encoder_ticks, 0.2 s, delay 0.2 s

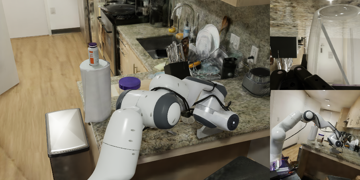R joints -10 36 -21 -96 99 117 -125, 761 -193 68, 76 54 -37, -58 82 0, 81. Camera -545 -202 912, 85 19 -50, 21 -98 0
1931,2457,1811,957,3173,3379,630,81

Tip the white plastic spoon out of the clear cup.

1934,2424,1809,956,3147,3383,663,41
